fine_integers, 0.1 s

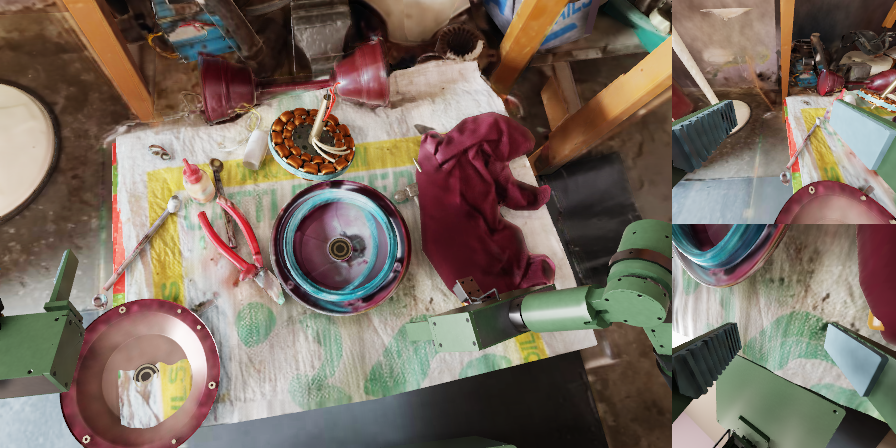R 365 -108 65, 10 42 -90, 21 -89 -40, 75. L 464 395 189, 93 -1 -38, 0 -100 2, 86. Camera 287 72 743, 34 -7 -94, -11 -99 4
36539,-10836,6480,-26964,-2590,-2010,7531,46445,39470,18861,25927,121,17442,8600

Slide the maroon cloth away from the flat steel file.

37382,-20583,7950,-29153,-2701,-2403,7578,46446,39475,18866,25924,129,17444,8600
